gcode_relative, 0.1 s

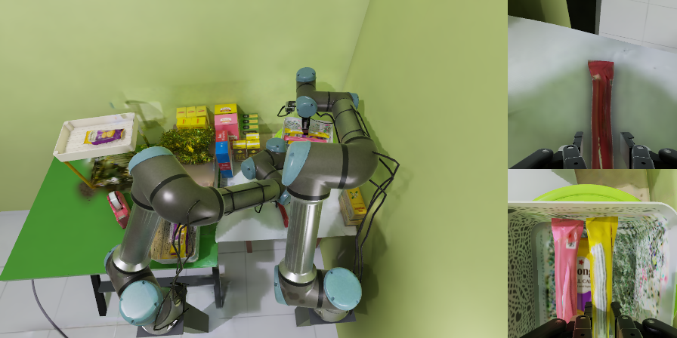R 702 -325 156, -3 -14 -99, 97 -24 0, 22. L 395 -177 29, -33 -7 -94, -24 97 1, 43. Camera -135 -48 1098, 56 -1 -83, -6 -100 -2

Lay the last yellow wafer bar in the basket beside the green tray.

T1 G91 G1 X0.4 Y0.0 Z0.2 A0.0 B-0.2 C-0.2 S33.6
T2 G91 G1 X0.0 Y0.0 Z0.0 A0.0 B0.0 C0.0 S20.6
